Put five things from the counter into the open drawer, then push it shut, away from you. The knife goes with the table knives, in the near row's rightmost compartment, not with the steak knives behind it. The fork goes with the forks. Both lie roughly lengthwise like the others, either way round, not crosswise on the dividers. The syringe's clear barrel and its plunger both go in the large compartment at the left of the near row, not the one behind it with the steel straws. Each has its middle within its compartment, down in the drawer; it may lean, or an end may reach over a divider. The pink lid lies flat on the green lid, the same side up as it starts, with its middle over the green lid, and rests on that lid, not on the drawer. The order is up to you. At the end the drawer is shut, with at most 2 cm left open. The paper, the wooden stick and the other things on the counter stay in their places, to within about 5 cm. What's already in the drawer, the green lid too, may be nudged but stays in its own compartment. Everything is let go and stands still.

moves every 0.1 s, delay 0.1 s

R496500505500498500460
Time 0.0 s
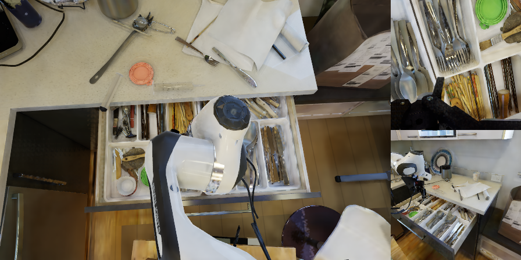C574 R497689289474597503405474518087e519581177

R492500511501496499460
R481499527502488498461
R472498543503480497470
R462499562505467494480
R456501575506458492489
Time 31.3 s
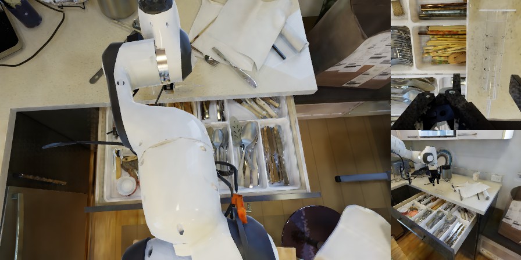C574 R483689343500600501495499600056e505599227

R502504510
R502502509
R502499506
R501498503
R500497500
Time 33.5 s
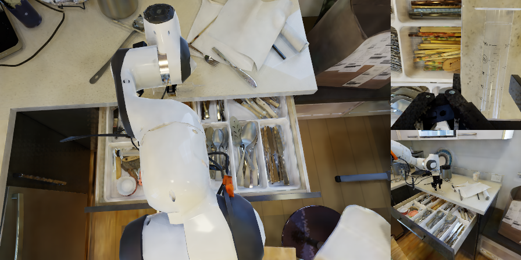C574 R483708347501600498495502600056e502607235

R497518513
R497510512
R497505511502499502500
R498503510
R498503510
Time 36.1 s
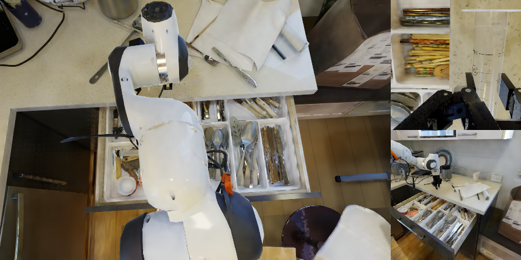C574 R479701350497600501492498600031e502607235

R502487482498502497490
R504491484498502497490
R504491485499502497490
R504490486499502497490
R503489488499502498490
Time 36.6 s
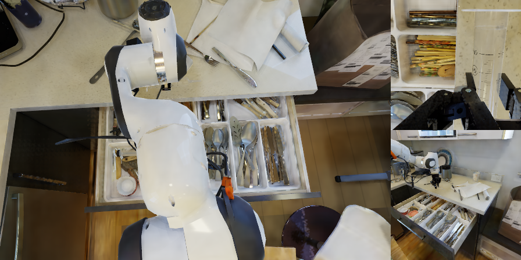C574 R479700347498600500492499600030e502605233

R502491491
R502494494
R502498498
R502502500
R501503502
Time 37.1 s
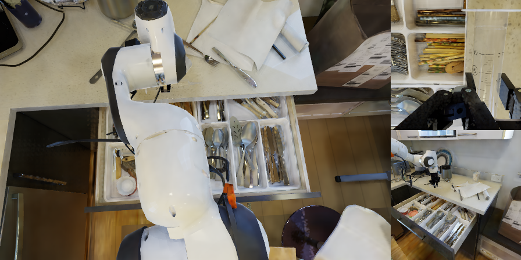C574 R480697344499600500494500600030e503602230

R500503503
R499502504
R499501504
R499501504
R499501504
R499501504
R499501504
R495501498
R492502493
R481502476
R473503459501499500490
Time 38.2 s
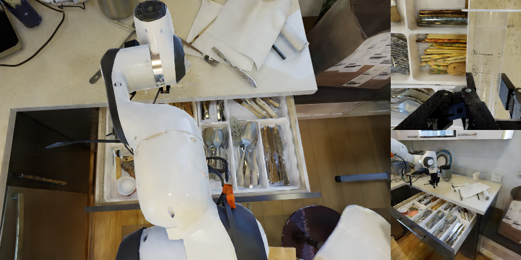C574 R478698343500600499494501600030e502601228

R463502438501497500490
R458500423501495500490
R456501413501494501490
R456504409501493501490
R459514409501492501490
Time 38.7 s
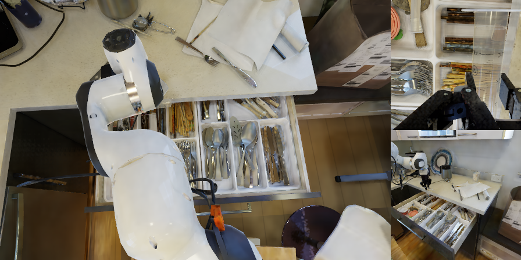C574 R461701322500600499487501599030e500595218

R462523412501492501490
R467538420501493501490
R471549428501493501490
R479563441501494500490
R484572453501495500490
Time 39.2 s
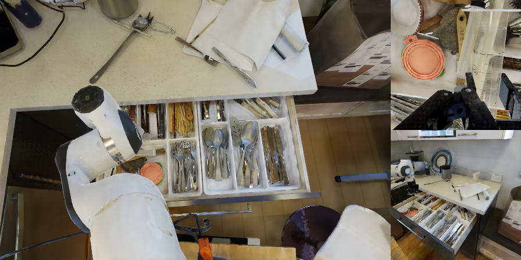C574 R445716295500600499477501597030e498591210

R490576469
R494577480
R497565490
R498552496
R498535498
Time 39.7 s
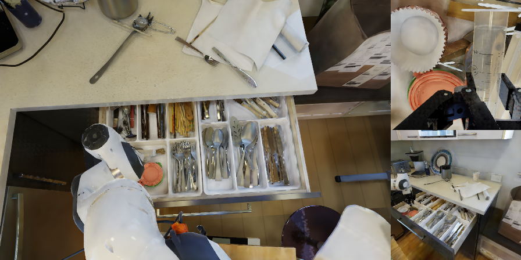C574 R443742286501600500474501597030e492596216

R497523500
R495511501
R495504501
R495501501500501502514
R495500501500501502509
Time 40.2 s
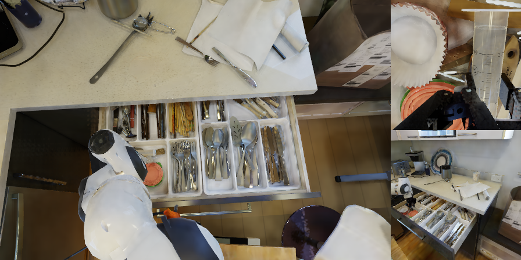C574 R444748286501600500474500597030e489600219

R495500500500501502509
R495500500
R496500499
hold
hold
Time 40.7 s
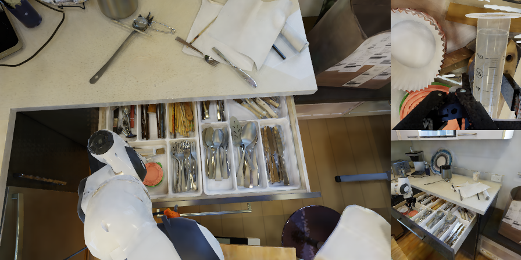C574 R442748286500600500475500597039e489600219

hold
hold
hold
hold
hold
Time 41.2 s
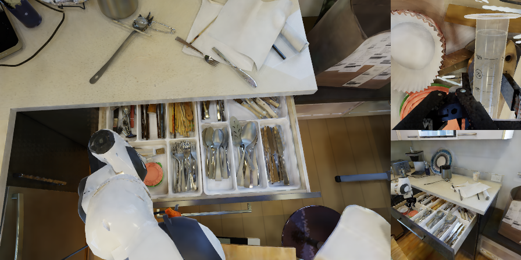C574 R442748286499600500476500597039e490599219

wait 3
R501494500
R501487500
R502467502
R504448503
R513428511500494499500
R522414518501488498500
R534412529502477497517
R543416536503468496517
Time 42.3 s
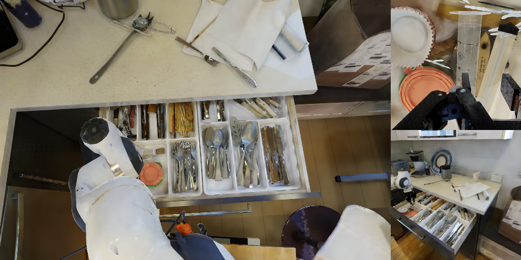C574 R443727293498600502468498595042e496593213

R550427544504459495513
R552437549505453494500
R554448554505448493500
R554455556505445493500
R554462559505444493500
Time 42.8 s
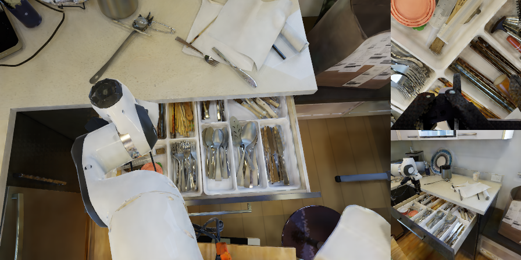C574 R459704313497600509422492562056e505589209

R554467560505443493500
R553474563505442493500
R551480565505442493500
R550485568504443494500
R549488570504443495500
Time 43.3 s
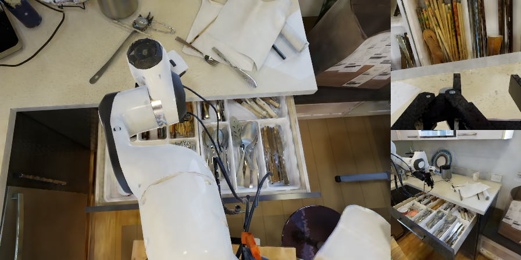C574 R480693337495598517400496495056e510591216

R549491573504445495500
R548493575504446496500
R548495577503451496500
R547496578503455497500
R543498574502466498500
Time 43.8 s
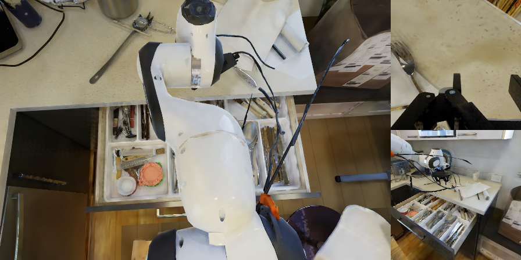C574 R500689362489598518423503437056e515602232

R538499570501474499500
R527500556501484499500
R517499544501490499500
R506498529501494500500
R500496517500496500500
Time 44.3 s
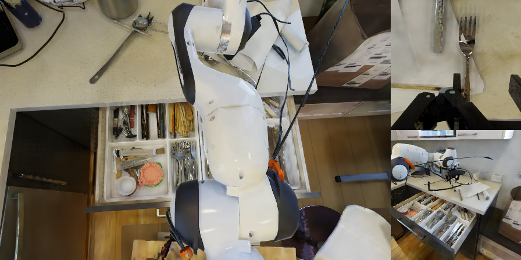C574 R512691380487598517436505423056e520619247

R497495510500497499500
R498494505500497499500
R499494503500497499500
R499495501499497499500
R499497500
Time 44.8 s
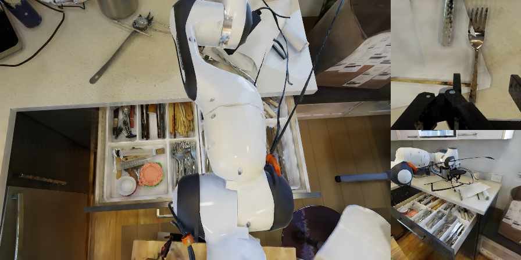C574 R511689382486598517438505422056e521624250

hold
hold
hold
hold
hold
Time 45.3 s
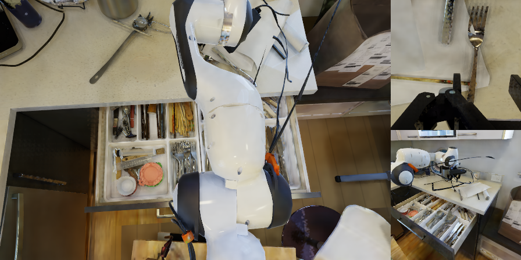C574 R511689382486598516439504421056e521625250

hold
R502499499
R502499499
R502499499
R500508502500501499474
R497517505500501499474
R493535510501501498477
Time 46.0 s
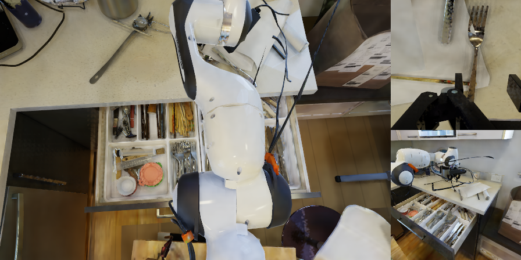C574 R511690382486598516439504421043e520627251

R489549516502501498487
R490553518503501498500
R491551518503502499500
R495537514503502499500
R498525512502503499500
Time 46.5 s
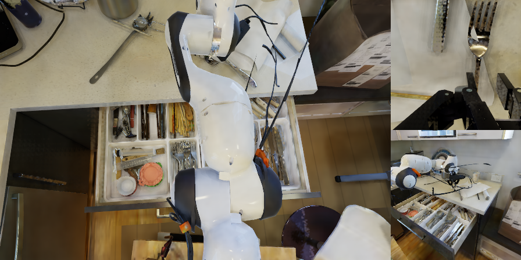C574 R507708385487598516440505420029e519633254

R500513509502503499500
R501506508502503500500
R501502506503503500500
R501501505503503500500
R501501504502503500500
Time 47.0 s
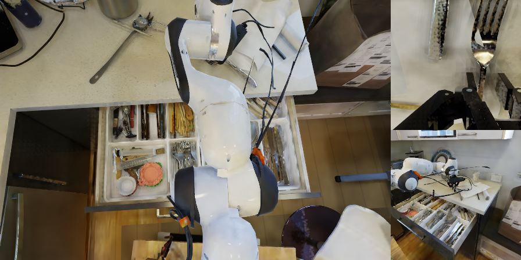C574 R506711386487598516440506420029e518636255

R501502503501503500500
R501502502501503500471
R501502502501503500471
R501502502501503500474
R501502502501503500483
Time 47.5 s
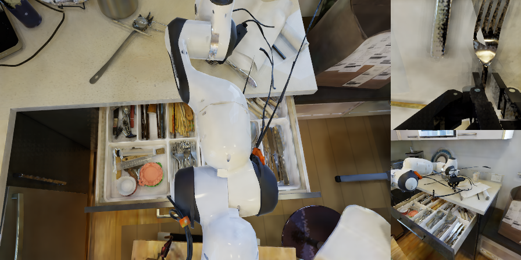C574 R506711386487598517440506420007e518636255

R501502501501502500493
R500503500501501500493
R500503499500501500493
R500503498
R500502497
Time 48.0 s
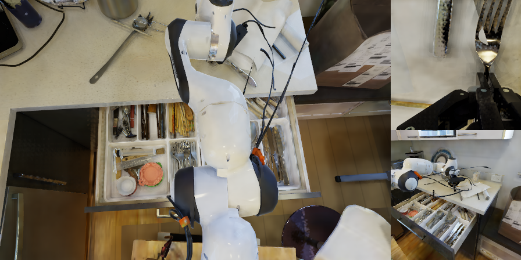C574 R507711387488597519438507422006e518635255

R500502497
R500502497
R500495497
R500487496
R498470489
R496454482
R495449478
R495452476
R497466479
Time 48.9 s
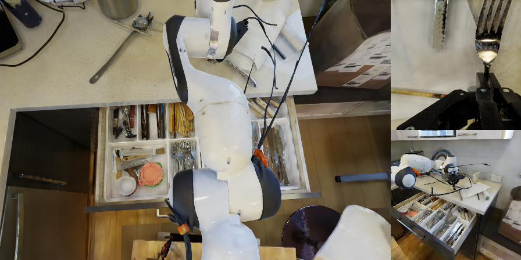C574 R506702385488597519438508422006e518630252

R498479483
R499487489
R499491493
R499490497
R498488498
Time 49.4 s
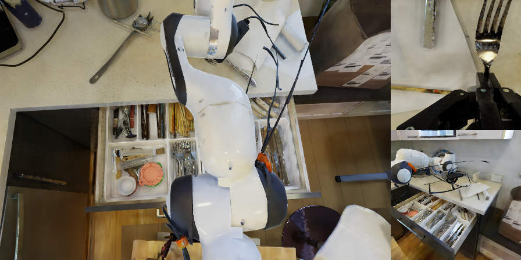C574 R506700381488598517438506422007e518623249

R498488499
R498491499
R499495498
R499499498
R499502499
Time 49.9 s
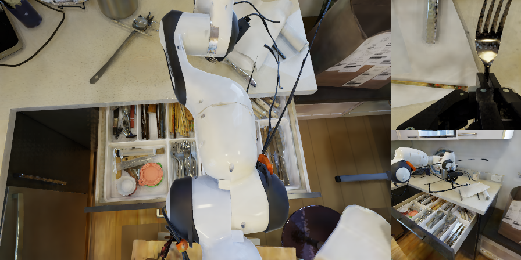C574 R505696381488598518438507422007e518622248

R499502500
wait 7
R498501495
R497501488
R493502468500502500493
R489500450500505500493
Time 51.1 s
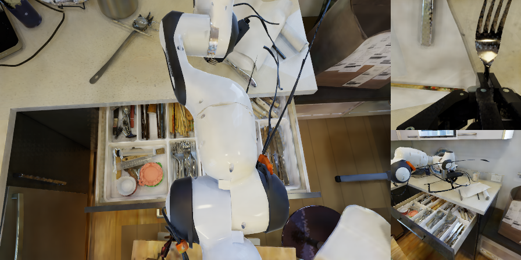C574 R505698379487598517438506422007e517618246

R485498427499511500493
R482496408498516500493
R482496395497520500493
R485498388496523499493
R488500385496525499493
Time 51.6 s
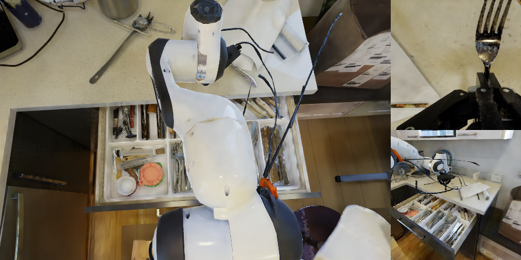C574 R496698355489598515425501434007e515601230

R491501387496527499493
R492502390497527498493
R492503393498527497493
R492509397498526497493
R491514400499526498493
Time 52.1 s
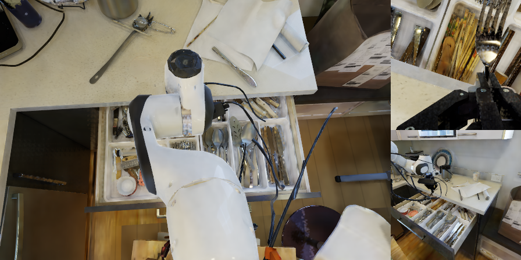C574 R490701318493599509407497464007e514586206

R491525406500523498493
R491534411500521498493
R493549423501516498493
R495560434502512498493
R498568452503507498493
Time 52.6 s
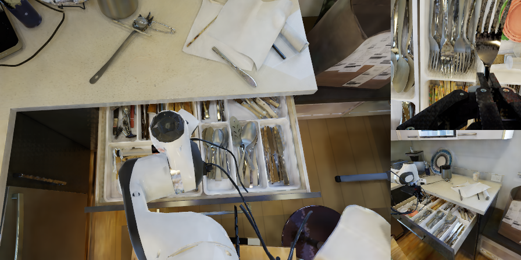C574 R484715286495600506401496489007e515582193

R499572466503503499493
R499562482
R499553493
R498539501
R497529505
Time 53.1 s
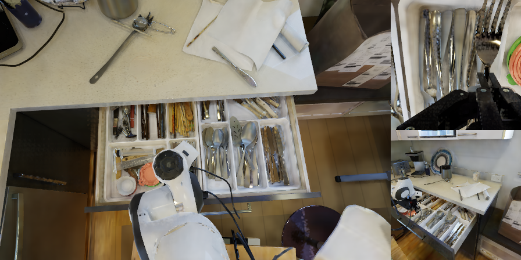C574 R485737276496600507400497493007e512585201

R498517506
R498509507
R499503508502499499514
R499501508502499499511
R499501508502499499511
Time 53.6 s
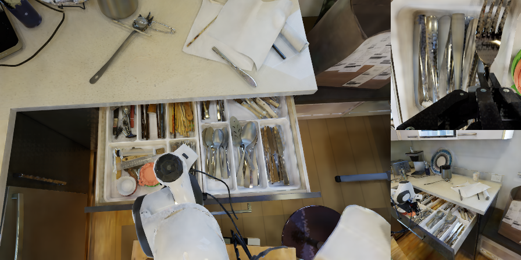C574 R485741276497600507400497493015e511587207

R499501507
R499502506
R499502504
R499502502
hold
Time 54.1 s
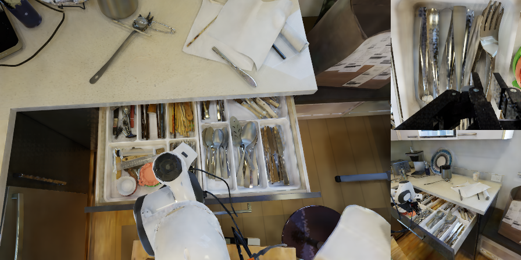C574 R484741278497600509400498492018e510587207

hold
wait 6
R501493499
R501486498
R502467499
R504449499
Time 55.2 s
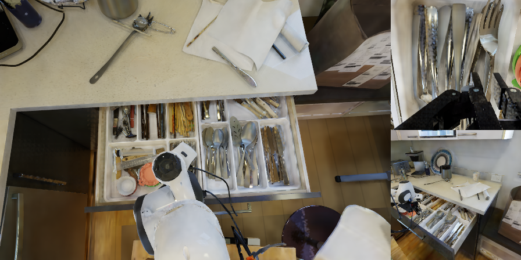C574 R484740279497600509400498492018e511586205

R511430508499498500500
R516418518499495500500
R525419531499490500537
R532425541499487501537
R537438550499484501534
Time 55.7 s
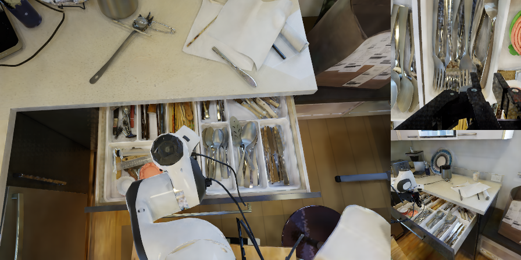C574 R490715289498599511401500487030e516582192

R538449556498482501525
R538460562497480500516
R537468567497479500507
R536477572496478501500
R536484575496477501500
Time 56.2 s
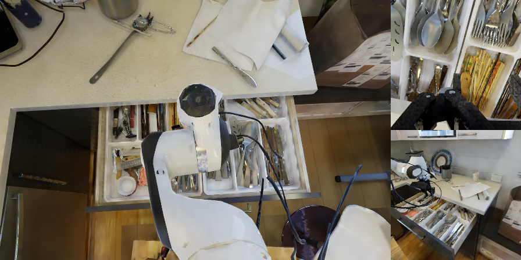C574 R507696311499599512406503467056e518583196

R536489578496477501500
R536491581496477501500
R535494582497478502500
R535495584497478502500
R536497585497480503500
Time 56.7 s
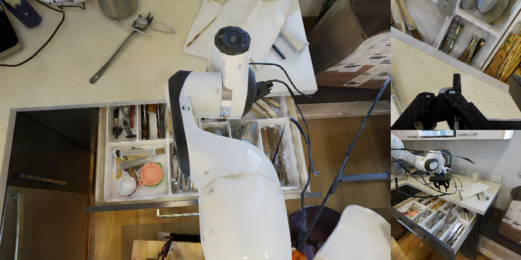C574 R524691338500599510416505445056e519591216

R536498586497481503500
R532500581498485504500
R527501576499487504500
R517502560499491505500
R508502547499493505500
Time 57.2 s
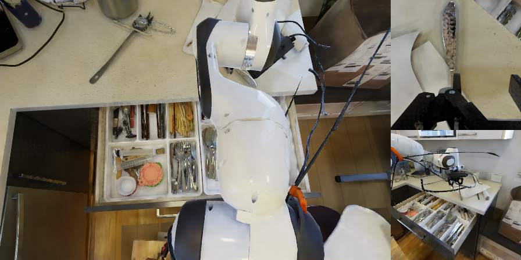C574 R539690363501600508425506434056e523607237

R499500531499494506500
R493499520500495506500
R491497512500495506500
R490496507500495506500
R490496504500495506500
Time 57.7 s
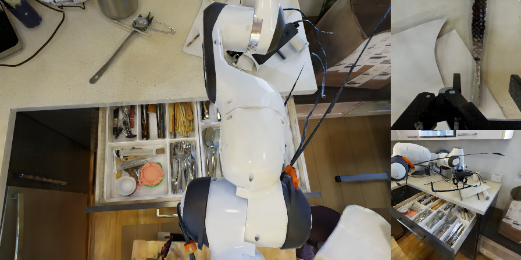C574 R541691370501600507426506434056e525617245

R490497503500495506500
R493498502500496505500
R496500501500498504500
R498501501
R498501500
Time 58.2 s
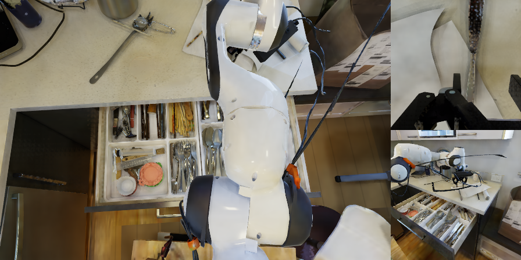C574 R539690371495600507428502431056e526618246

hold
hold
hold
hold
hold
R499509502500500499482
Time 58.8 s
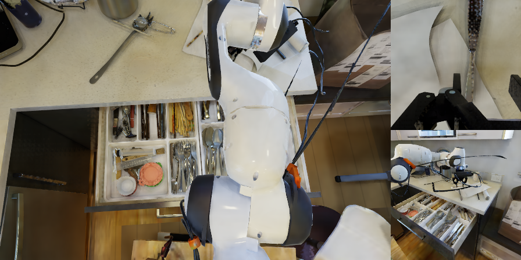C574 R539690371495600507428501430056e526619247

R497518506500500500482
R495535511501500500485
R493549517502499500495
R494553519
R494551517
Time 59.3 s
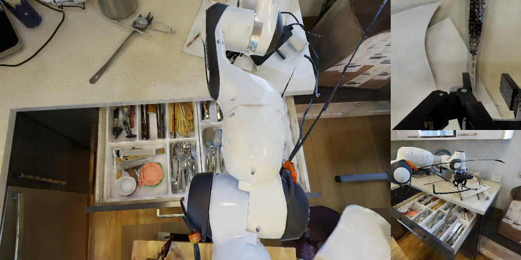C574 R537701373494600506429500430037e526623249

R496538514
R498525512
R499513509
R499506507
R499502505
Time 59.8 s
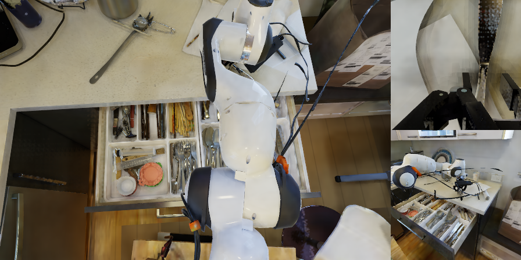C574 R536713375494600506429500430037e526629252

R499501504
R499501504
R499501504
R499501504502500500462
R499501504502500500462
R499502502501500500466
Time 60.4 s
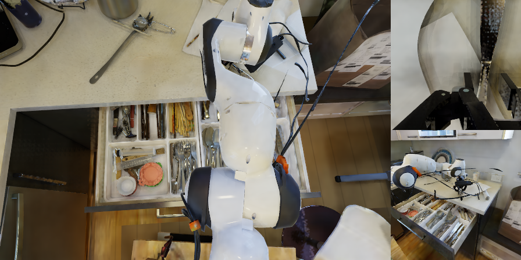C574 R536712376494600508429501430024e526629252

R499502501501500500475
R499502500500500500485
R500502499500500500488
R500502499500500500488
R500502499500500500488
R500502498
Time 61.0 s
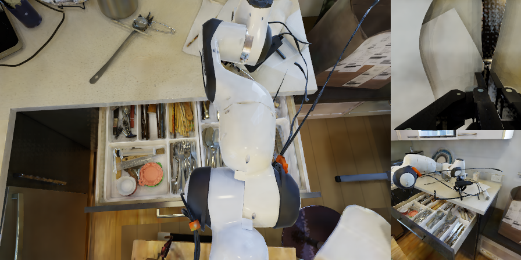C574 R536712376494599509429502430011e526628252

R500502498
R500502498
R500501498
R500494497
R500486497
R504469491
R507452485
R510449480
R512452475
R509467477
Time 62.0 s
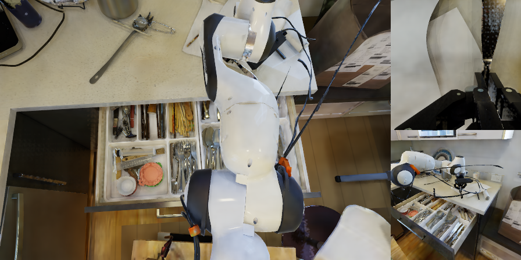C574 R537703375494599511429503430011e526624250

R506480481
R503488486
R503491490
R503491492
R503490494
